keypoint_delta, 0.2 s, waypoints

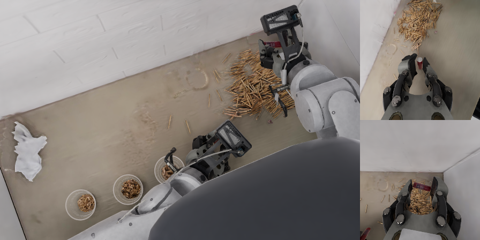R 199 934 327, -27 65 71, 94 1 34, 47. L 94 962 114, 45 63 63, 68 21 -70, 13. Camera 1024, 0 99 16, 100 0 0

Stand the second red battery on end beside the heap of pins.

R500500500506500502494500498 L502512488518475508526483499
